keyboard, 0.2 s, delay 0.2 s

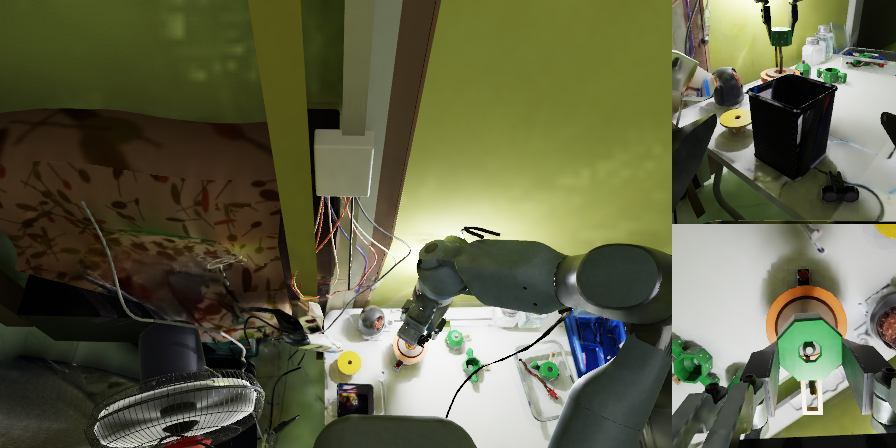R 179 1172 383, -6 99 -8, -83 0 55, 39. L -38 1172 174, 75 9 65, 65 0 -76, 101. Camera 1300, 0 87 49, 100 0 0

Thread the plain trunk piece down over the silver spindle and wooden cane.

R> a1 f4 x39
